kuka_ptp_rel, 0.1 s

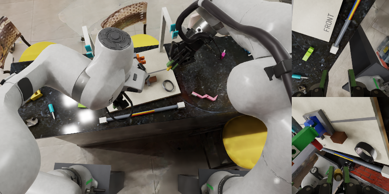R joints 16 32 -11 -104 47 96 -11, 495 -80 123, -49 62 -62, -25 -78 -58, 14. L joints -12 -28 -20 -152 -4 116 25, 293 139 222, -9 17 -98, -77 -63 -4, 31. Camera 75 5 917, 32 2 -95, 4 -100 -1

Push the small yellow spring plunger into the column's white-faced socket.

R: PTP_REL {A1 -0.34, A2 0.55, A3 0.15, A4 0.17, A5 1.62, A6 -0.86, A7 3.20}
R: GRIP(0.0)
